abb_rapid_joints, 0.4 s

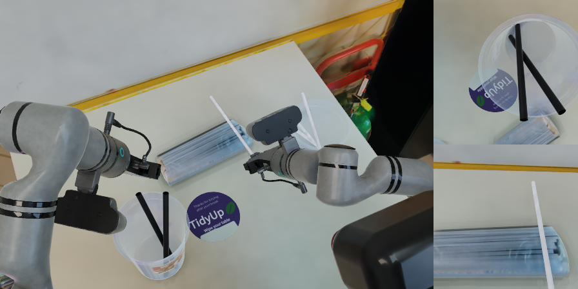R joints 46 117 -124 -92 -173 -84 239, 439 -56 91, 61 5 -79, 10 -100 1, 4. L joints -52 -72 90 82 99 100 1, 409 183 258, 22 -34 -92, 64 76 -13, 20. Camera 7 233 973, 48 -22 -85, -41 -91 0
T_ROB_R: MoveAbsJ [46.3,116.5,-123.9,-91.8,-172.8,-83.7,238.6], vmax, fine, tool0;
T_ROB_R: g_MoveTo 4.5;
T_ROB_L: MoveAbsJ [-51.7,-72.4,89.8,82.3,99.3,99.7,1.2], vmax, fine, tool0;
T_ROB_L: g_MoveTo 20.0;

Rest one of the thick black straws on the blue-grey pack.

T_ROB_R: MoveAbsJ [47.8,113.1,-128.6,-90.8,-170.4,-81.2,244.6], vmax, fine, tool0;
T_ROB_R: g_MoveTo 3.1;
T_ROB_L: g_MoveTo 19.9;
